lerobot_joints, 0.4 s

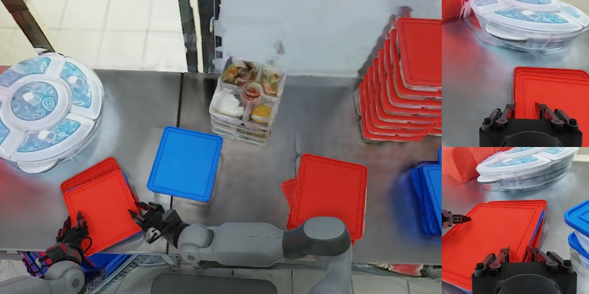R joints -2 75 -77 91 83 -1 26, 425 274 36, 40 76 -52, 81 -56 -19, 32. L joints -26 -5 115 -117 -101 -36 -43, 384 458 38, 74 32 -59, 50 -85 16, 35. Camera 117 -35 1261, 41 3 -91, 7 -100 0
{"right_j1.pos": -2.1, "right_j2.pos": 75.2, "right_j3.pos": -76.9, "right_j4.pos": 91.2, "right_j5.pos": 82.8, "right_j6.pos": -1.4, "right_j7.pos": 25.8, "right_grip.pos": 36, "left_j1.pos": -25.6, "left_j2.pos": -4.8, "left_j3.pos": 115.0, "left_j4.pos": -117.0, "left_j5.pos": -101.3, "left_j6.pos": -36.3, "left_j7.pos": -42.7, "left_grip.pos": 40}

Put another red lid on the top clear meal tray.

{"right_j1.pos": 3.2, "right_j2.pos": 69.1, "right_j3.pos": -71.0, "right_j4.pos": 102.1, "right_j5.pos": 88.5, "right_j6.pos": -7.2, "right_j7.pos": 29.9, "right_grip.pos": 35, "left_j1.pos": -34.3, "left_j2.pos": 3.6, "left_j3.pos": 107.1, "left_j4.pos": -126.8, "left_j5.pos": -100.1, "left_j6.pos": -18.5, "left_j7.pos": -48.6, "left_grip.pos": 38}
